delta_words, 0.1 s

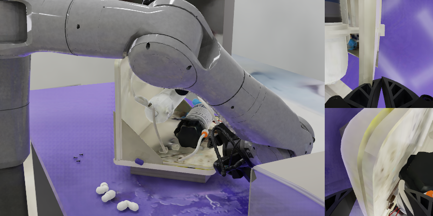R 142 415 929, -39 47 79, -53 -81 22, 50. L -17 182 1242, 4 99 13, -96 1 26, 10. Camera 468, 0 31 95, 100 -1 0

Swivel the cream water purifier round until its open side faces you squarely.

R up 7 tipaway 0 close 1 L left 2 up 8 near 2 close 10
